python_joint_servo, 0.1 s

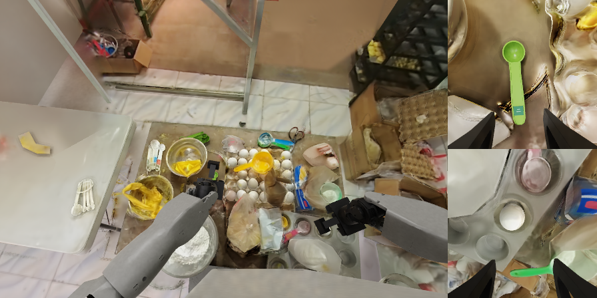R joints -6 -69 59 114 31 -26 55, 271 -319 154, -1 -2 -100, 94 34 -2, 53. L joints -4 27 -39 -95 55 43 -39, 414 112 78, 38 -7 -92, -17 -99 0, 46. Torso joints -186. Base. Head 0 64. Camera 161 62 952, 43 0 -90, 0 -100 0
right.servo_j([-0.110, -1.208, 1.025, 1.984, 0.532, -0.459, 0.957])
right.gripper.move(0.053)
left.servo_j([-0.064, 0.474, -0.683, -1.655, 0.969, 0.751, -0.678])
left.gripper.move(0.046)
torso.move(-0.186)
base.move(0.000, 0.000, 0.000)
head.move(0.000, 1.123)

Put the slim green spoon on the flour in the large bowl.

right.gripper.move(0.054)
left.servo_j([-0.022, 0.499, -0.729, -1.590, 0.972, 0.703, -0.628])
